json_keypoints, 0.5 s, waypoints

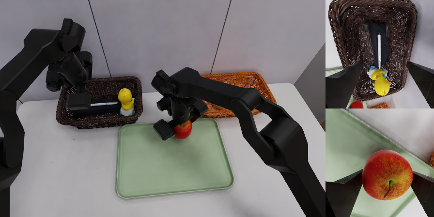R 411 -80 52, 3 -9 -100, 49 -87 9, 72. L 525 225 165, 28 -2 -96, 96 -1 28, 85. Camera 54 25 667, 59 -6 -80, -11 -99 0
{"right": {"points": [407.0, -69.1, 171.5, 388.4, -39.8, 47.7, 433.3, -119.7, 56.3]}, "left": {"points": [491.7, 227.3, 280.3, 575.6, 224.3, 179.8, 474.8, 225.6, 150.4]}}

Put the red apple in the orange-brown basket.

{"right": {"points": [405.2, -73.6, 200.2, 390.5, -46.0, 76.8, 432.0, -120.2, 84.8]}, "left": {"points": [491.8, 227.5, 280.0, 576.2, 224.4, 179.7, 474.4, 225.8, 150.0]}}
